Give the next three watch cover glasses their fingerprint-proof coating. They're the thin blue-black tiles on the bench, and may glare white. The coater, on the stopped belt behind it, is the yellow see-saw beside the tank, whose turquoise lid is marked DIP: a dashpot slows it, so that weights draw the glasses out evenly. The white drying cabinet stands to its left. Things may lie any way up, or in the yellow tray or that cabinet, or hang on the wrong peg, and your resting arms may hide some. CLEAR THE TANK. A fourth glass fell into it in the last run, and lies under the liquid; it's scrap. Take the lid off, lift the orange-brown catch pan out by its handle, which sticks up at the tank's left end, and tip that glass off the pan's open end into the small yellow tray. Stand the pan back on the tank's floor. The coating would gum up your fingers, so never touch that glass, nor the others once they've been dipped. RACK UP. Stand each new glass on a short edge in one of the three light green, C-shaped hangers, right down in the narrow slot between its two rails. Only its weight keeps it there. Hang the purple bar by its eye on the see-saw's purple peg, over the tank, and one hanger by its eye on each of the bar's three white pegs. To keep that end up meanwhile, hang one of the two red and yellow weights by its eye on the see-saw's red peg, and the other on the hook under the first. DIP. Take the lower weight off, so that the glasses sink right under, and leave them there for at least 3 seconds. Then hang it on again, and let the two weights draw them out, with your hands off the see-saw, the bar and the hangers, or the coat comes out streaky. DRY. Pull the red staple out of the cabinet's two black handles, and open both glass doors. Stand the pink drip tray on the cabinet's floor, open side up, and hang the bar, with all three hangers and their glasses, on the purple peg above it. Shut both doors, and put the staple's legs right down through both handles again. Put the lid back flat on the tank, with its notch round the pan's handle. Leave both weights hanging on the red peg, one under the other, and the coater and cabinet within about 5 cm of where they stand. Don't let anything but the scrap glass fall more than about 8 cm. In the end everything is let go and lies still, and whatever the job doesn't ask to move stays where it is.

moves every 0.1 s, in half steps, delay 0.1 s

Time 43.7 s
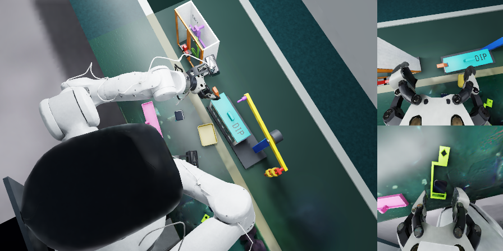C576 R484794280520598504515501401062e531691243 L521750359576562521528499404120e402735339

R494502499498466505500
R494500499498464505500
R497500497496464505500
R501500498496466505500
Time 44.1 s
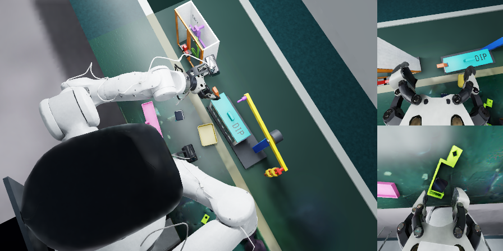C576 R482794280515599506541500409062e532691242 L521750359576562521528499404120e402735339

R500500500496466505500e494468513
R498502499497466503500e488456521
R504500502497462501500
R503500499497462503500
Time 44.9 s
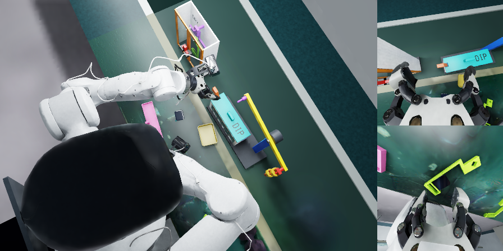C576 R480795279504600506582500443062e528678247 L521750359576562521528499404120e402735339

R502500501497464501500
R502500501497464503500
R504502502497464503500
R504502502497464501500e500498500
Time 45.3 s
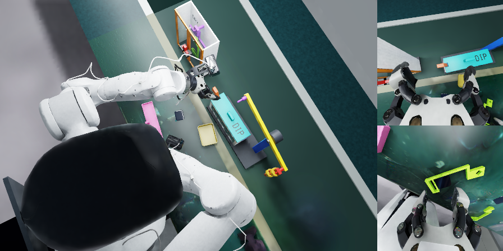C576 R480795278499600504594502466062e524672250 L521750359576562521528499404120e402735339

R502500501497464503500e507508494
R496500500496466505500
R497500503496464505500
R504500502497480501500e503506497
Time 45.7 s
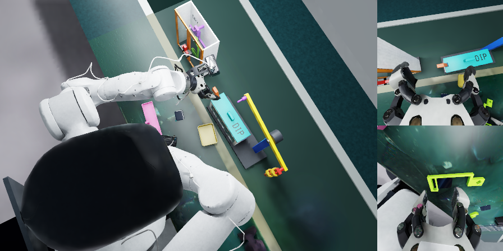C576 R479795278496600501600504493062e523671251 L521750359576562521528499404120e402735339

R507500503e516514490
hold
hold
hold
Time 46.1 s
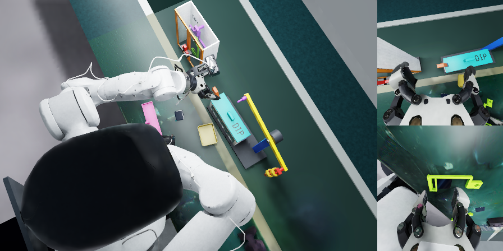C576 R480795278496600500600504498062e524672251 L521750359576562521528499404120e402735339

hold
R499506502
R499512502
R498516499e519536487
R498516499e524542482
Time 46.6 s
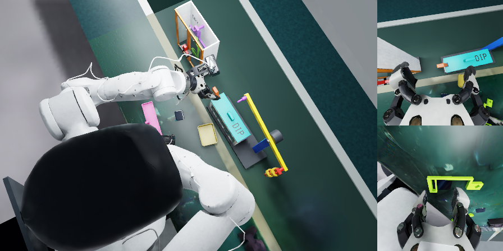C576 R480797279497600500600503499062e524674251 L521750359576562521528499404120e402735339

R494510499
R496510500
R499514502
R500512500e513530486
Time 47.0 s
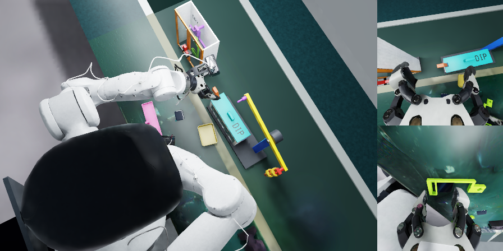C576 R480799279496600500600504498062e527679249 L521750359576562521528499404120e402735339

R500508500e517530481
R495506498
R496504500
R500504500
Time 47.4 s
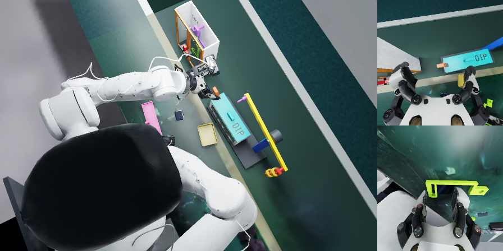C576 R479801278496600500600504498062e528684247 L521750359576562521528499404120e402735339

R502506501e509516491
R500506500e510520487
R498506499
R498504499
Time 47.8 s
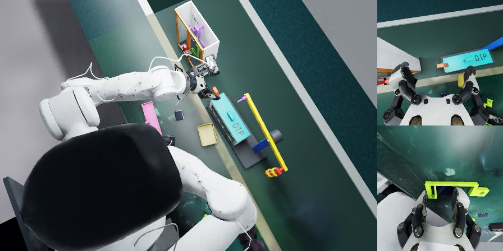C576 R480802279496600500600504499062e529686246 L521750359576562521528499404120e402735339

R500506500
R500506500
R500500500
hold
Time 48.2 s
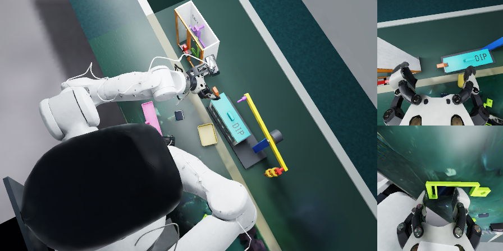C576 R479802279496600500600504498063e529686245 L521750359576562521528499404120e402735339

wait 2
R500502500500500500494
R500502500500500500494
R498500499500500500488
R498500499500500500488
R496502500499498502488
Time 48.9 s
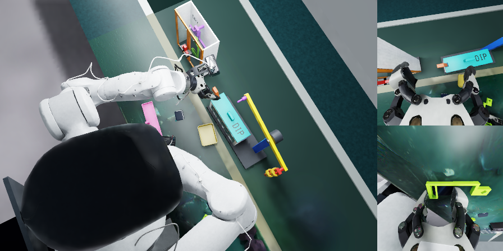C576 R480802279497600500600503498054e529686245 L521750359576562521528499404120e402735339

R496502500501498503488
R495502498501498503488
R495502498501500503488
R494502499499500502494
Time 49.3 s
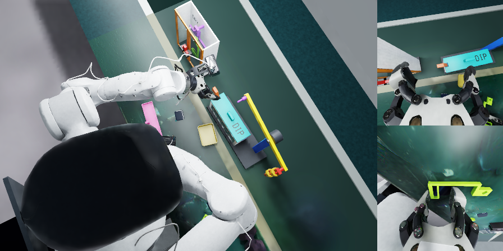C576 R480802279497600500600503498048e529686245 L521750359576562521528499404120e402735339

R494502499499498502494
R495502498499498502494
R495502498501498503504
R495502498
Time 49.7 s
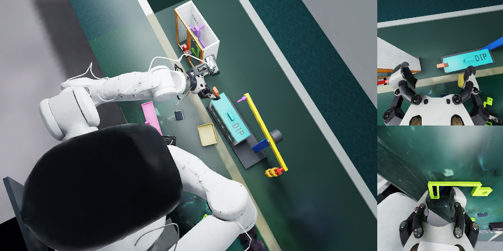C576 R480802279497600500600503498048e529686245 L521750359576562521528499404120e402735339

R495502498
R494502499
R494502499
R495502498
R495502498
R495500498500500500514 L510506483504510491460
R495500498500500500506 L518514464508522482460
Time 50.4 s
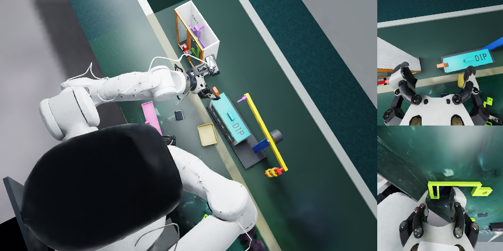C576 R480802279496600500600504498050e530686245 L521749359577560521527499404114e402735339

R499480497 L520530447507522484460
R506458496 L523536440507518485471
R509460500e517480481 L519528449503514488483
R527462490e528478469 L518528451498500499493
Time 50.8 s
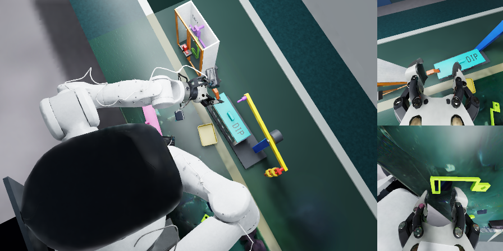C576 R480797278496600500600504498054e531683244 L526754350587548513513503401064e399735335

R541458477 L524528447498490505500
R544458476 L527522440496492505500
R549468474505498498495 L522516457494488508500
R555474466509494500495 L517512468492482512500
